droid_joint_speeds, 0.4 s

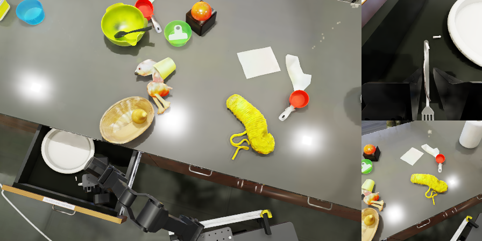R joints 45 118 59 1 -23 -33, 265 358 -95, 6 62 -79, 100 -9 0, 19. Camera 144 11 1011, 27 -6 -96, -22 -98 0

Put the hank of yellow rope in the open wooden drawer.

[0.00, -0.55, 0.42, -0.97, 0.00, 0.00, 0.73]
